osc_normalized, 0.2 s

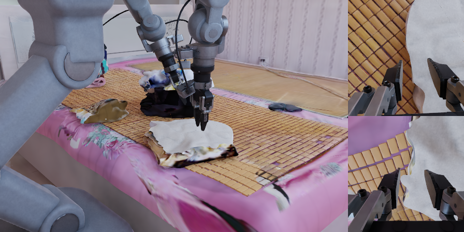R 236 -337 138, 5 5 -100, 30 95 7, 34. L 386 -103 136, 18 -34 -92, -62 -77 16, 32. Camera -481 -1021 497, 63 71 -32, 75 -66 0

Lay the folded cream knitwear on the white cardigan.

[0.005, -0.002, -0.045, 0.000, 0.000, 0.000, 0.31, 0.019, -0.015, -0.043, 0.000, 0.000, 0.000, 0.35]
